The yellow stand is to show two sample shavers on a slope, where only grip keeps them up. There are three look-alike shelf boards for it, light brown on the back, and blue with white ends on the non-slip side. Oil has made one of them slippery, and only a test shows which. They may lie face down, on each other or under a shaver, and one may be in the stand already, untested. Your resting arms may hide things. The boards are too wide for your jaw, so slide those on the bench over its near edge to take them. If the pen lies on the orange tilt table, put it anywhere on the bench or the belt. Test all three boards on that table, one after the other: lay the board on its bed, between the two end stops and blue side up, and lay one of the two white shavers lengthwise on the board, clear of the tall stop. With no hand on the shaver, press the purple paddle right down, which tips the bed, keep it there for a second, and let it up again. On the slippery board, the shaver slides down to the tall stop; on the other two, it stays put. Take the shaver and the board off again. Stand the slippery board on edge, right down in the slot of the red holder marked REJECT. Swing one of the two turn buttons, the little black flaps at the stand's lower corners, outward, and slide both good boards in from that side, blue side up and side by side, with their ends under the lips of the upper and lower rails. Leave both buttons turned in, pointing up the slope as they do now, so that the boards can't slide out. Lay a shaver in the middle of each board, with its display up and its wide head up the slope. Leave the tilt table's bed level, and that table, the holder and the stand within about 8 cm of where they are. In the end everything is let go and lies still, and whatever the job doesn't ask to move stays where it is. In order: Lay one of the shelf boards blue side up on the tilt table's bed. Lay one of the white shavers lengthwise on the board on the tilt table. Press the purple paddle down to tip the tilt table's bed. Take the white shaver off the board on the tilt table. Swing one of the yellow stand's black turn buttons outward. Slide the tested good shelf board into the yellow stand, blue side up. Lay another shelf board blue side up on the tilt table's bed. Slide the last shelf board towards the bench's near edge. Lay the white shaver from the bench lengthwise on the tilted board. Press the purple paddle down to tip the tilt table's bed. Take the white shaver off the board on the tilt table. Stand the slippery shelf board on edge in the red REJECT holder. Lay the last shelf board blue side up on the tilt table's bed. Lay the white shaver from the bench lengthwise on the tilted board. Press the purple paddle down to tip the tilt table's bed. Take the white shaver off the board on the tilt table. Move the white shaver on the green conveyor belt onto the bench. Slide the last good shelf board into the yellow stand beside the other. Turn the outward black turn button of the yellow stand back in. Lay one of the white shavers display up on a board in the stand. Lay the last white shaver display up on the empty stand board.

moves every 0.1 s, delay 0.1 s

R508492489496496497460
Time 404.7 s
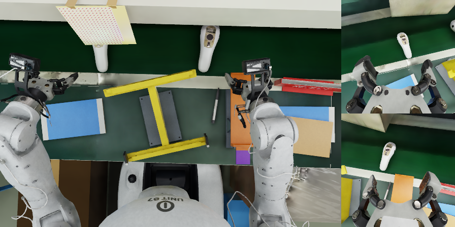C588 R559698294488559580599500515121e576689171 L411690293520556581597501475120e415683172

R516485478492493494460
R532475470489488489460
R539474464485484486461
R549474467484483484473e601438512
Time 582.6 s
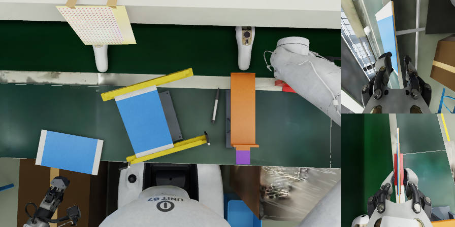C588 R626701284576564491488500401024e592603237 L394737193529556578486583445030e370623152

L497503502507501498500
L493504502508500498500
L491504504508500498500
L491503505508500499500
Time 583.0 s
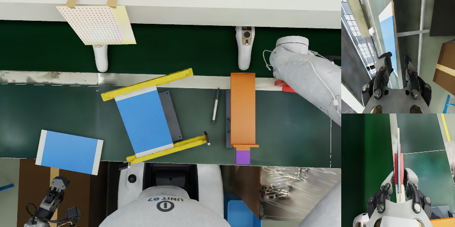C588 R626701284576564491488500401024e592602237 L394738193533548581488587453030e377628139

L491503506508500499500
L492503505508500498500
L492503505508500498500e533532481
L492504505508500498500
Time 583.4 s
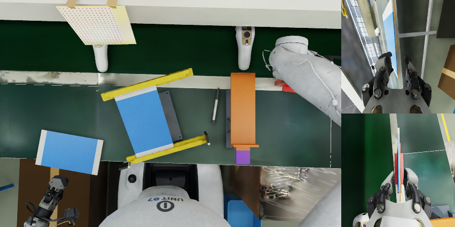C588 R625701284576564491488500401024e592602237 L393739194537538585491592463030e388638129

L491504506508499498500
L493504505508500498500
L494504505508500498500
L494502504505499499500
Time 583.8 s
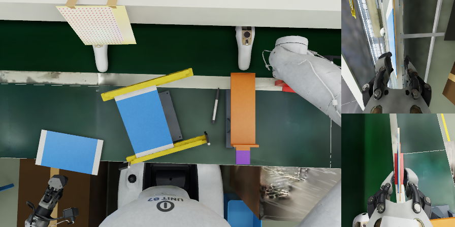C588 R625701284576564491488500401024e592602237 L392741195540527587494596473030e398650127

L495501504
L498500501
hold
hold
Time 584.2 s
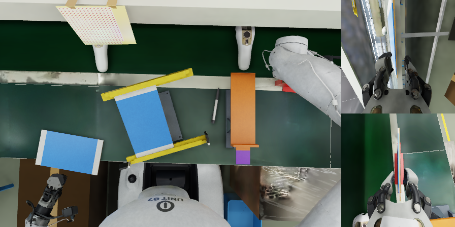C588 R625701284576564491488500401024e592602237 L390741196539525589495597475030e401654128

hold
L503500509
L507500517
L510499523
L511499524e516509497
L510499521e519511496
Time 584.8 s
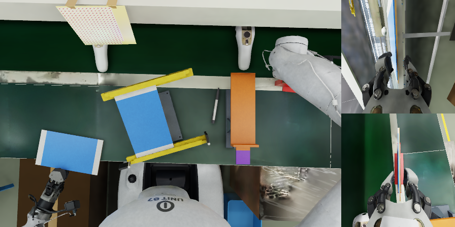C588 R625701284576564491488500401024e592602237 L393742203540526588495597474030e401655128

L504497519
L501498511501499500470
L501499504500500500470
L500500501500500500482
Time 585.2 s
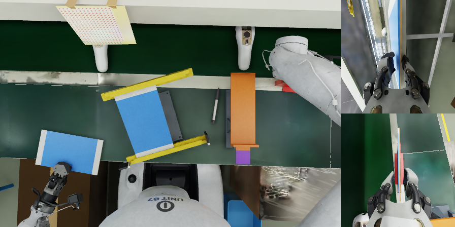C588 R625701284576564491488500401024e592602237 L395741208539524589495597476014e406658128

L500500500500500500490
L500501499499500500490
L500501499499500500490
hold
hold
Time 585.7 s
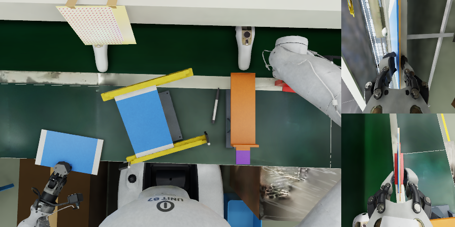C588 R625701284576564491488500401024e592602237 L395741209539524589495597476011e406657127

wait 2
R489498504503495504506 L500486502
R478496509506491509506 L501472504
R473494508507489512500 L502468504
R473493506508488512500 L504472503501501500493e509486486
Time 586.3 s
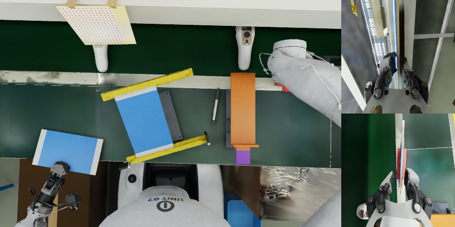C588 R620700287572570501497505400029e594598234 L395735210539525589495597474007e406653124

R472494503508488512500 L506473504501502500494e510489487
R471494502507488512500 L506471507502502500494
R471494501507488513500 L510469507503503500494
R471493500508488513500 L514467507503504500494
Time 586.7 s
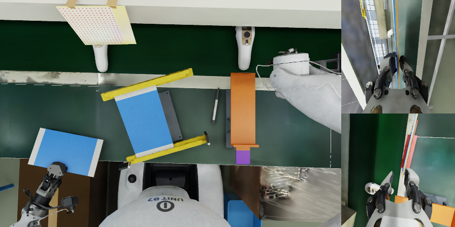C588 R608698289557579521513516402030e602593226 L398725211542525587495597475006e408647119

R472493499508488512500 L516465508502504499494
R472494498507488512500 L517465508502505499494
R484496497504493508500 L511478505502503500494
R485496497504494507500 L512478506502504500494
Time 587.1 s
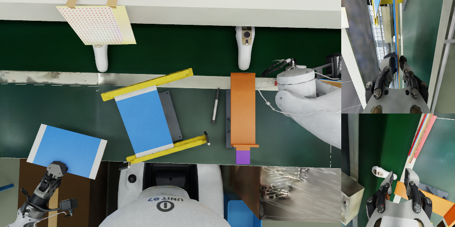C588 R597696289539584537526529408030e610591217 L404713214547523585495597477006e408639115

R479496498506491509500 L516472508502505499494
R483497496504493508500 L513476507502504500494
R483497495504493508500 L514477507502504500494e505494496
R478495496507490510500 L519473508502505499494e506494496
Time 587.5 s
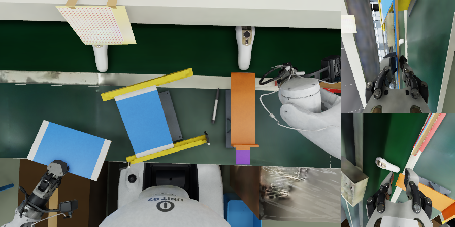C588 R590694289526585547532538413030e615593211 L409705216551522583494597478006e407635114

R483497495505493508500 L515478507503504499494
R483497495504493508500 L516479507503505499494
R477495496506490510500 L520474509503506499494
R484497495504494507500 L516478508503505499494
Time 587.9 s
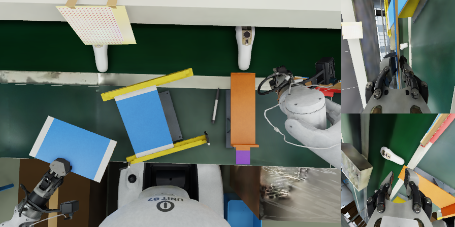C588 R581693288509582556538549421030e620596203 L415697219557519580494598480006e409633113

R483497494504493508500 L518481509502505499494e506503498
R476495493506490510500 L524479511502507499494e506506499
R483497493504494508500 L519481510504505499494
R483496493504493508500e510519481 L519483509504506499494
